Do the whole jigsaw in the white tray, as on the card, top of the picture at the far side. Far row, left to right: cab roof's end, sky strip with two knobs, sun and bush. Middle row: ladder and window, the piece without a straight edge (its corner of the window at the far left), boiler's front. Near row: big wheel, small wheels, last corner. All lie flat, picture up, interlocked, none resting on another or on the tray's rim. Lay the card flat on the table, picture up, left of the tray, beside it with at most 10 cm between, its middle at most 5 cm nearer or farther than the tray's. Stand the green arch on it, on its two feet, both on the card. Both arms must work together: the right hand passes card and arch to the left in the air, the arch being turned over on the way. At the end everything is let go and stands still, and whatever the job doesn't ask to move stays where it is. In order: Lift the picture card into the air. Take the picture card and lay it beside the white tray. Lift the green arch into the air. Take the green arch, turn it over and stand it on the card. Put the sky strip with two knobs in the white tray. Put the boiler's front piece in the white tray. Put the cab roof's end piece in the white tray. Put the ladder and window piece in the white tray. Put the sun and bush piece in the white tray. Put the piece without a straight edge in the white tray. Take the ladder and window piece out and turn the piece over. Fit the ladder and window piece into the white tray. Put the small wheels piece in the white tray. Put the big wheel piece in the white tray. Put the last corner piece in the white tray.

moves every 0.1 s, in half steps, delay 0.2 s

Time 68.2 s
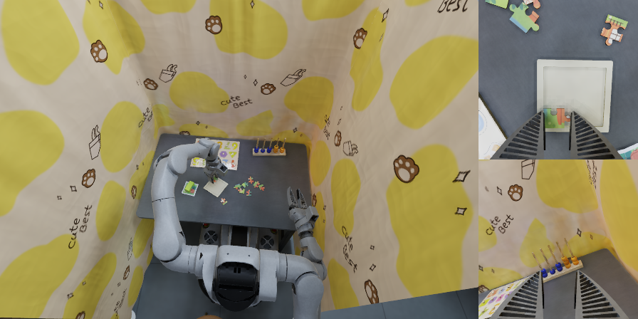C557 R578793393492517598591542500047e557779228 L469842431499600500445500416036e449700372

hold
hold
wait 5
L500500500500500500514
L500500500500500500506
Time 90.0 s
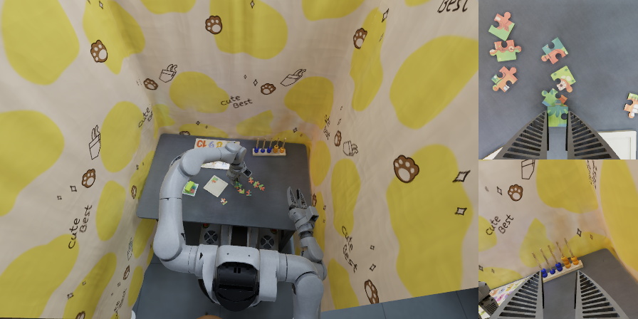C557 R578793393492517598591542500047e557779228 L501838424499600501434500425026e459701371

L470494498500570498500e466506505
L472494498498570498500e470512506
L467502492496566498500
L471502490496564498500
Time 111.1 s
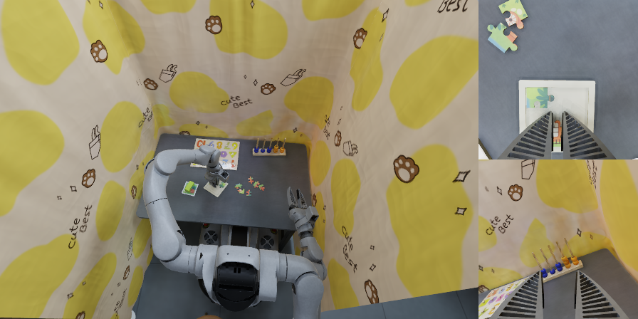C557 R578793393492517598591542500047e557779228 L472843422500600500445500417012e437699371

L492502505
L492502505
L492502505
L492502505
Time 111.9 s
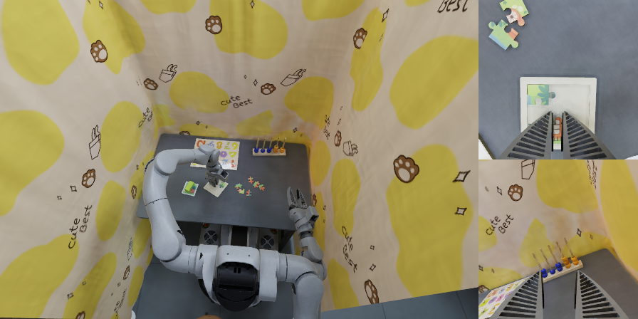C557 R578793393492517598591542500047e557779228 L471843423501600500445501417012e437699371

L498490500
L498484500e488494497
L498486502502500502523e488496497
L494492502502498502523
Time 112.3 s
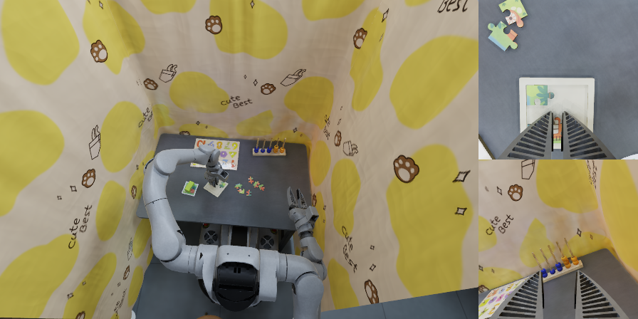C557 R578793393492517598591542500047e557779228 L472842422501600500444500417012e437698370

L488496507500500502512
L483496513
L477498518
L471502518
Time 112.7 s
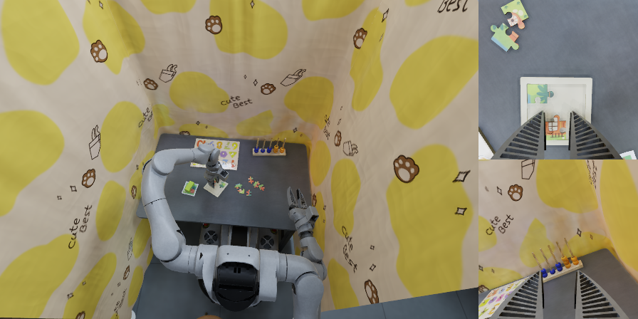C557 R578793393492517598591542500047e557779228 L471840422500600500445500417035e435698370

L473504514
L479504510
L486504505
L492504503
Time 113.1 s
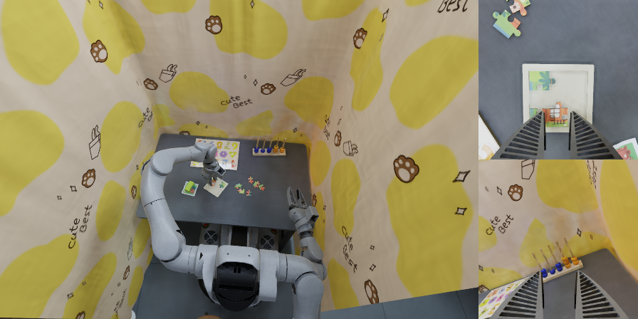C557 R578793393492517598591542500047e557779228 L467840426500600500444500417035e434698370

L494502500
L494502500
L494502500
L496502500
hold
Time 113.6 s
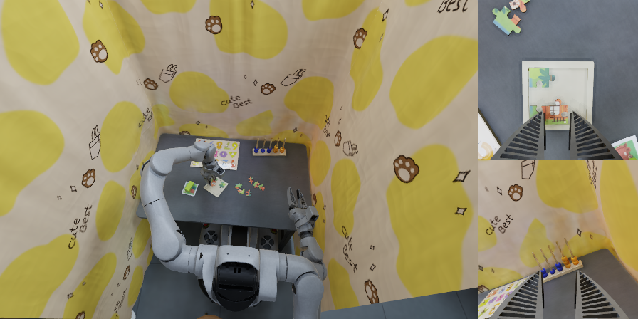C557 R578793393492517598591542500047e557779228 L466840426500600500444500417035e434699370

hold
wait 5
L502500498500500500479
L506500496500500500479
L521502486502500500492
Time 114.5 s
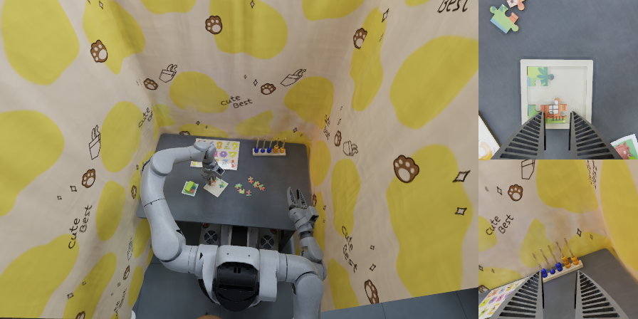C557 R578793393492517598591542500047e557779228 L466840426500600500444500417028e434699370

L537500479
L533498481
L523498488
L514500495
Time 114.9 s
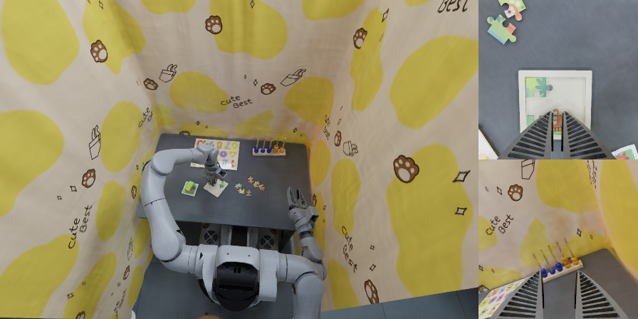C557 R578793393492517598591542500047e557779228 L469841423499600501444500417013e435698370

L508502499
L504508500
L504512500
L504512498
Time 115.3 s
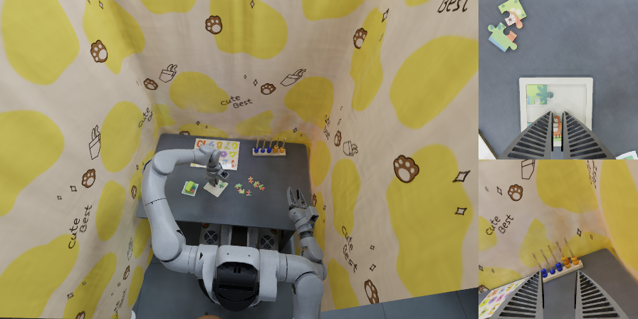C557 R578793393492517598591542500047e557779228 L471841422499600501444501417013e436698370

L504510498
L502508500
L502504500
L502502500
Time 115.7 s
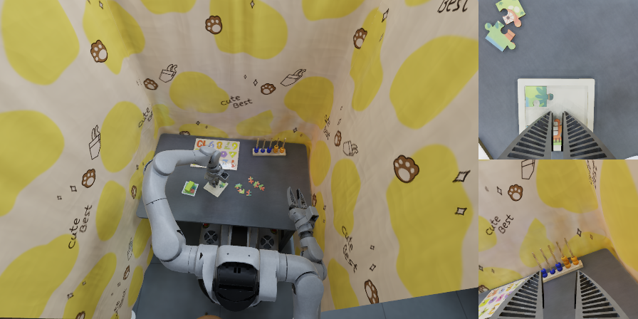C557 R578793393492517598591542500047e557779228 L471843422499600501444501417013e436699371

L500500500
L500500502
L498500502
L498500500
L498502500
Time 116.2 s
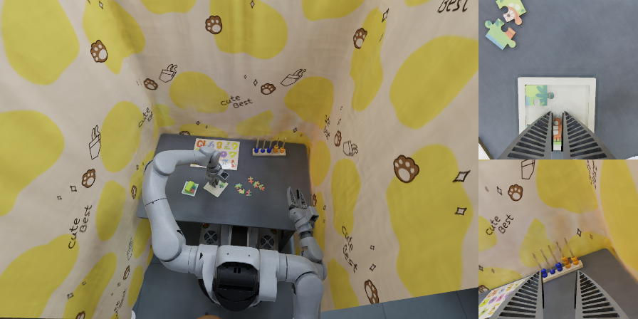C557 R578793393492517598591542500047e557779228 L471844422499600501444501417013e436700371

hold
hold
L500496498
L500494498
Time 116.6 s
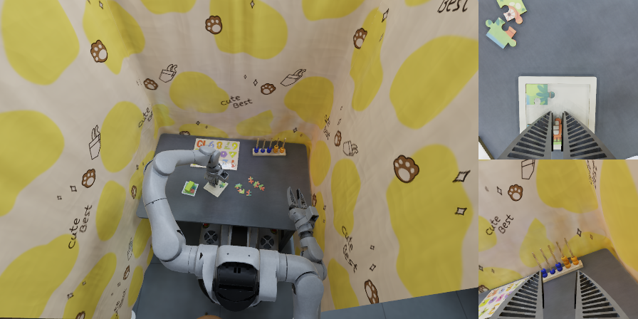C557 R578793393492517598591542500047e557779228 L471844423500600501444501417013e436700371

L500488500
L502484500
L502484500
L502486500
L496490504500498500523
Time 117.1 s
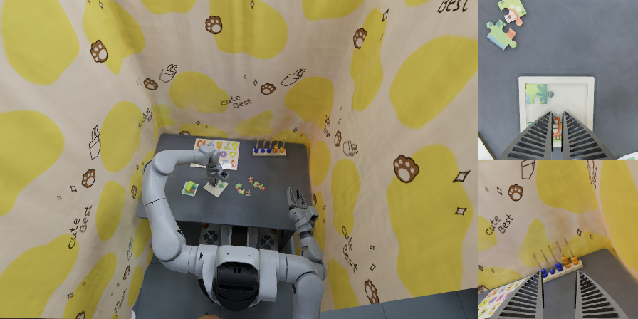C557 R578793393492517598591542500047e557779228 L471842422499600501444501417013e436699370

L490494507500498500523
L483496513500498500511e484508499
L477498516e482512499
L477502512
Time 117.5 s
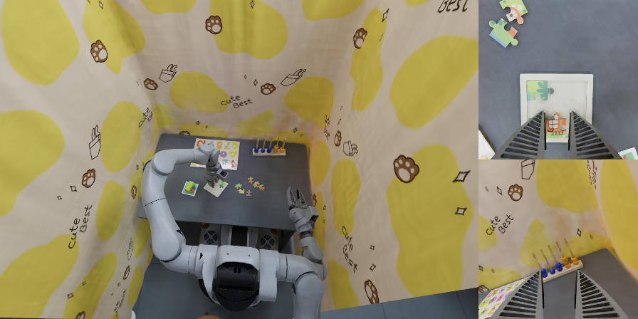C557 R578793393492517598591542500047e557779228 L470841423499600501444500417034e435698370

L483502509
L490502505
hold
hold
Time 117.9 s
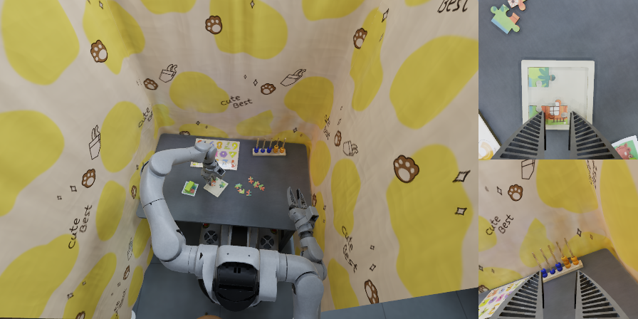C557 R578793393492517598591542500047e557779228 L466840426499600501445501417034e433699370

hold
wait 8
L500500500500500500478
L500500500500500500478
L500500500500500500492
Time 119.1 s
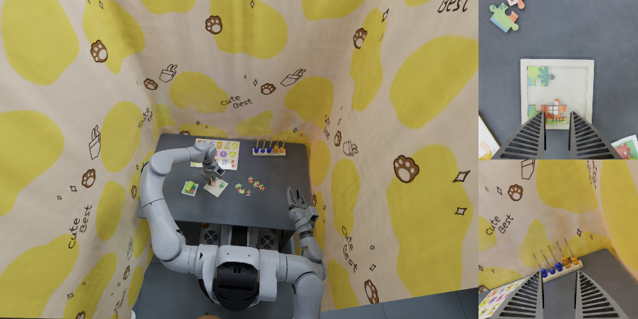C557 R578793393492517598591542500047e557779228 L466841426499600501445500417034e432700370

hold
hold
hold
hold
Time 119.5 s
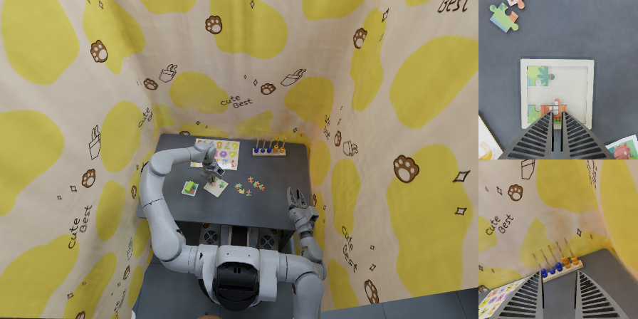C557 R578793393492517598591542500047e557779228 L466841426499600501445500417011e432700370

hold
L500502500
L500506500
L502508500
L502510500
L502510502
L502508502
L504504502
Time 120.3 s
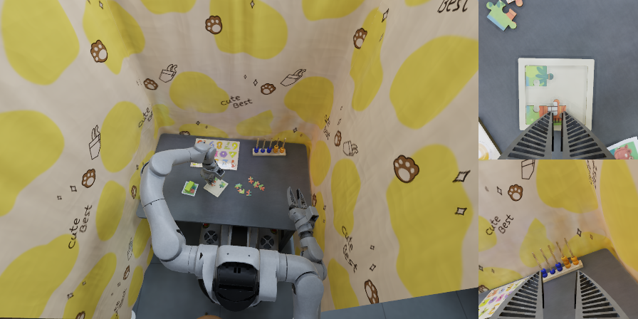C557 R578793393492517598591542500047e557779228 L465842426499600501445500417011e433701370

L504502502
hold
hold
L504500500
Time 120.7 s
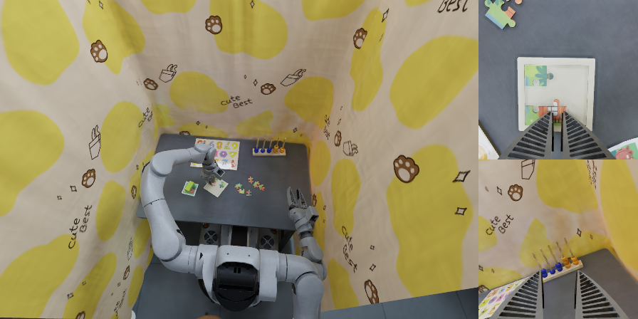C557 R578793393492517598591542500047e557779228 L465843426499600501445500417011e433701370

L502500500
hold
hold
L498500500
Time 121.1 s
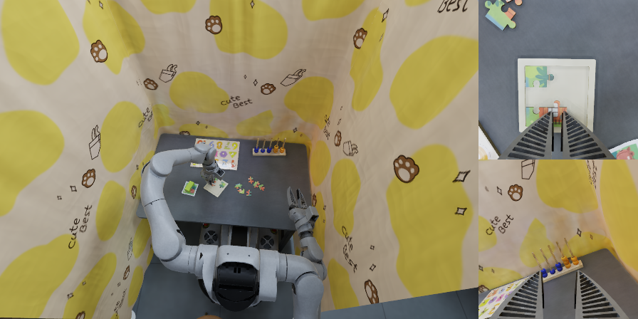C557 R578793393492517598591542500047e557779228 L465843426499600501445500417011e433701370

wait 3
L500500500
hold
L502500500
hold
L500500502
hold
L500500504
L500500502
L502502498
L502502496
L502502496
L502500498
L502496498
L502492498
L500488500
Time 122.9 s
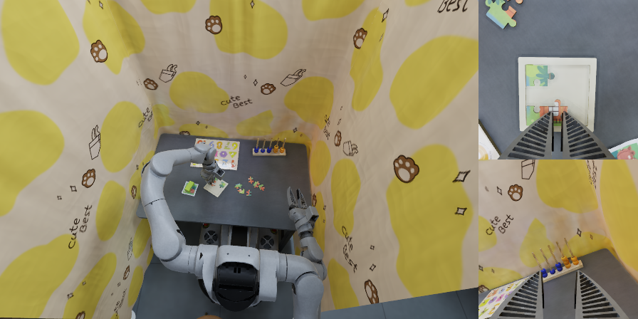C557 R578793393492517598591542500047e557779228 L465843426499600501445501417011e433701371

L498488502
L498490502
L500494502500500498521
L500496502500500498521
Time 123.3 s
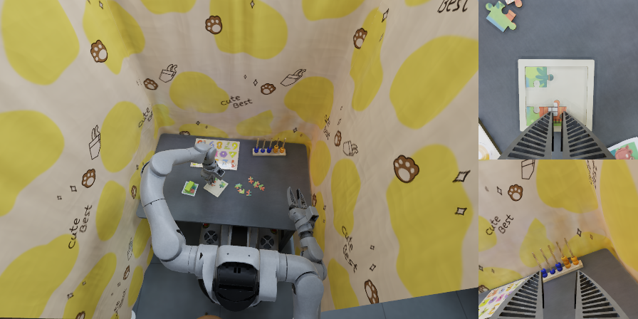C557 R578793393492517598591542500047e557779228 L466842426499600501444500417011e433701370

L498496502500500500511
L498496502
L500496502
L500498502
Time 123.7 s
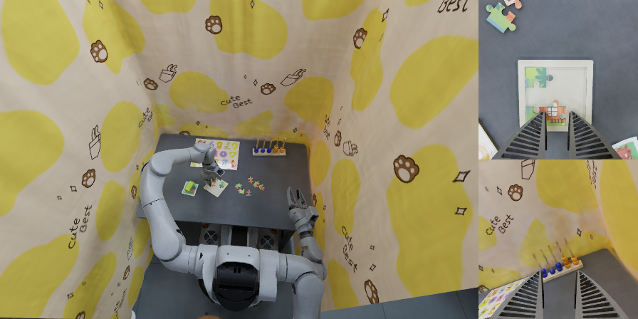C557 R578793393492517598591542500047e557779228 L466842425500600500444500417032e432700370

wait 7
L500494500
L500490500
L516484495500494500500
L529478492500490500500
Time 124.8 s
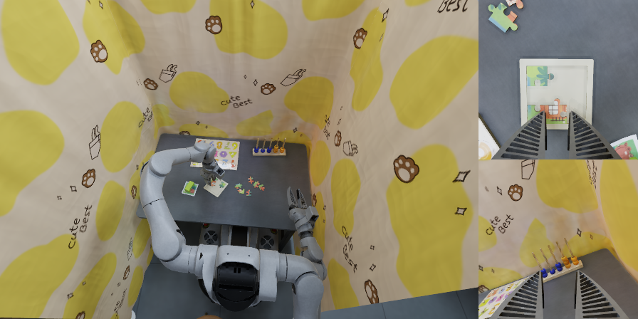C557 R578793393492517598591542500047e557779228 L465841426499600501444500417032e433700370

L559480484500484500500
L581486478500476500500
L600496470500472500500
L610504466498470500500e555522512
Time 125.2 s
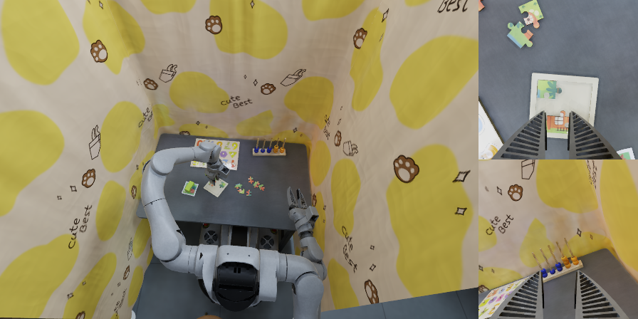C557 R578793393492517598591542500047e557779228 L474836424500600501452501412032e436697370

L611514462498470502500e561536513
L603524458496468502500
L591530463496472502500
L580530470498476502500
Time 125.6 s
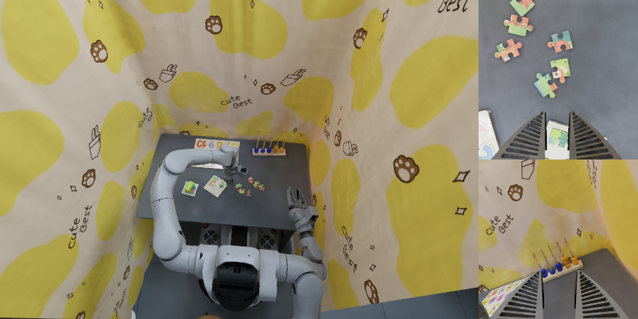C557 R578793393492517598591542500047e557779228 L498835419500600501473501404032e447700372

L552530476498484502500
L529530482498492502500
L511524489
L503518492e496518502
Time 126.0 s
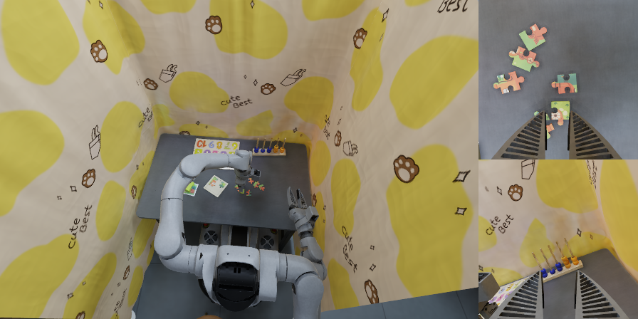C557 R578793393492517598591542500047e557779228 L512839415499600501487501401032e459707372

L500510496e492512503
L494508496
L494506500
L494504500
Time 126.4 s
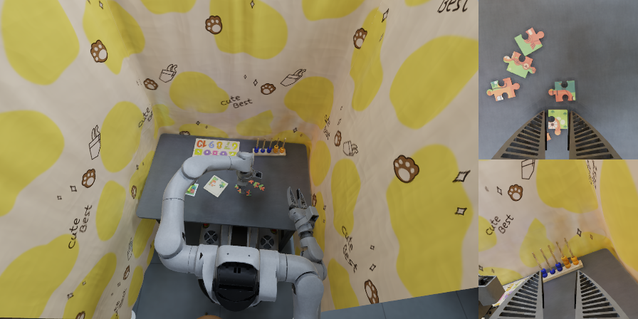C557 R578793393492517598591542500047e557779228 L514842414500600500488500401032e461710373

L496504500
hold
hold
hold
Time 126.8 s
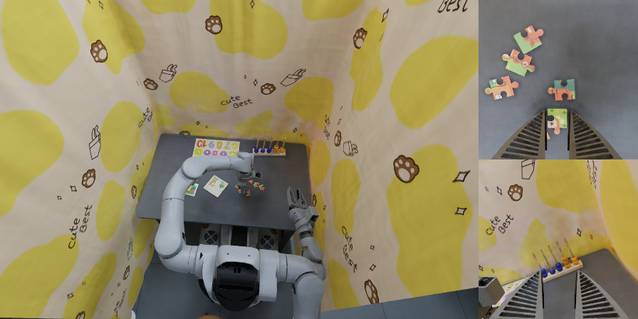C557 R578793393492517598591542500047e557779228 L513842413499600500488500401032e460710373

hold
L498504502
L498508502
L500508500
L500508500500500498500
L502506500
L502504498
L504504498
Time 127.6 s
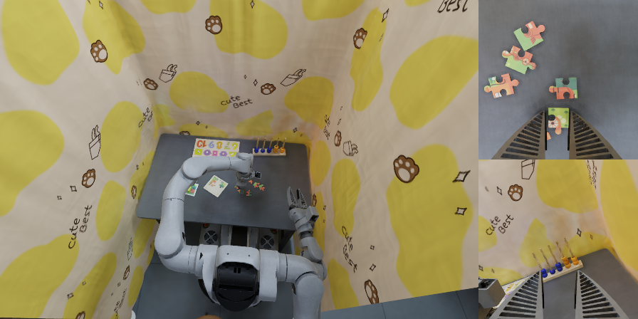C557 R578793393492517598591542500047e557779228 L512844414499600500489500401032e460711373

L504504498
L504506496
L504506496
L504506498500502498495
L504506496500502500495
L504506494500502500495
L503506492498500500495
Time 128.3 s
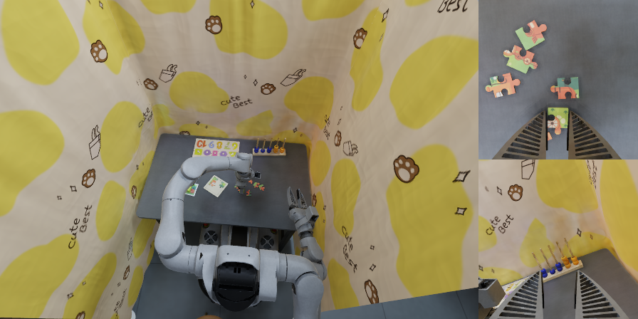C557 R578793393492517598591542500047e557779228 L512844415500600501489501401029e459711373

L503506492498500500495
L503506490498500500495
L503506490498502498495
L501506490498502498495
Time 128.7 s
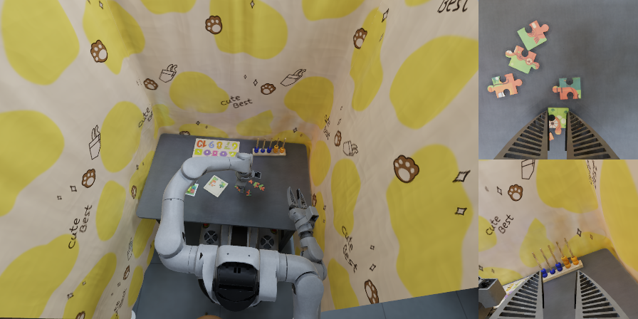C557 R578793393492517598591542500047e557779228 L512844415499600502489502401024e460711373

L501504492
L501504492
L501504492
L501504492498500500507
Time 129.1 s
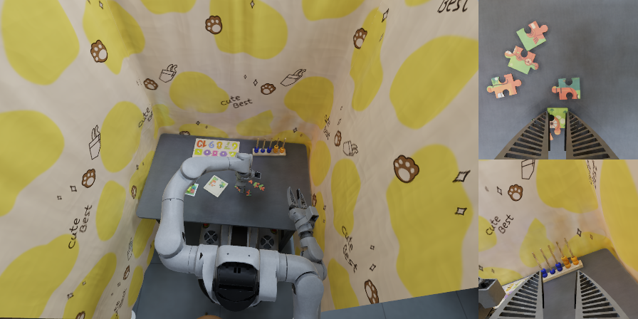C557 R578793393492517598591542500047e557779228 L513844415500600502489502401022e459711373

L501504492
L501504492
L501506492
L501506492
L501504492
L501504492
L501504492
L501504492
L501504492
L501504492498500500514
L501502492498500500511
L501504490498502500507
L501504492
L501504492
L501506492
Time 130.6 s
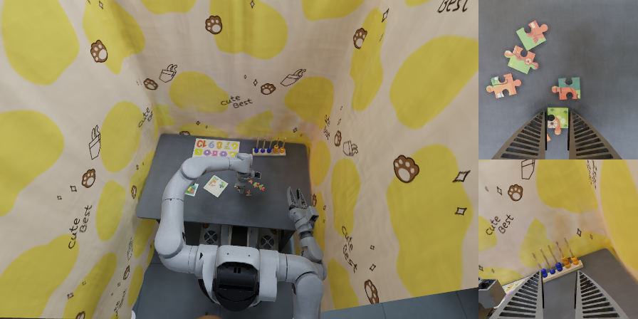C557 R578793393492517598591542500047e557779228 L512844415500600502489502401031e459712373

L501506492498500500495
L501504492498500500495
L502504494498500500495
L502502496500500500495
L502502496500502500495
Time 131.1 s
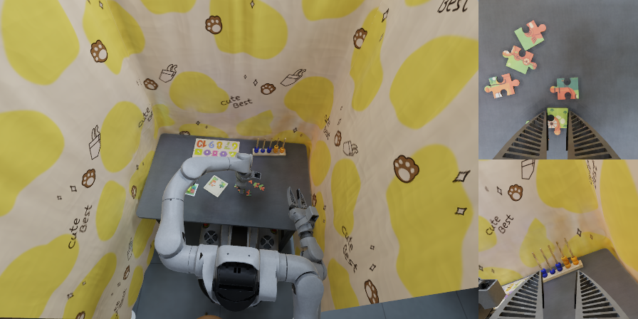C557 R578793393492517598591542500047e557779228 L512844414500600501489501401027e459712373

L502504496500502498495
L502504496498500498507
L502502496
L502502496
